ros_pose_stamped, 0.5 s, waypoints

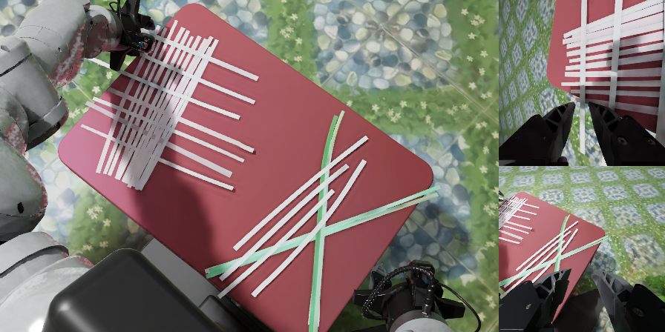R 297 -120 185, 47 33 -82, 57 -82 0, 39. L 373 538 21, 52 4 -85, -81 -28 -51, 21. Camera 98 1 1040, 20 18 -96, 68 -74 0
right_pose: {position: {x: 0.2974, y: -0.1201, z: 0.1854}, orientation: {x: -0.910, y: -0.286, z: -0.286, w: 0.091}}
right_gripper: {position: 0.0391}
left_pose: {position: {x: 0.3733, y: 0.5384, z: 0.0209}, orientation: {x: -0.774, y: 0.572, z: -0.207, w: 0.178}}
left_gripper: {position: 0.0212}

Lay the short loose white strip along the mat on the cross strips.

right_pose: {position: {x: 0.2975, y: -0.1200, z: 0.1855}, orientation: {x: -0.910, y: -0.286, z: -0.286, w: 0.091}}
right_gripper: {position: 0.0398}
left_pose: {position: {x: 0.3590, y: 0.4701, z: 0.0660}, orientation: {x: -0.701, y: 0.675, z: -0.179, w: 0.145}}
left_gripper: {position: 0.0214}
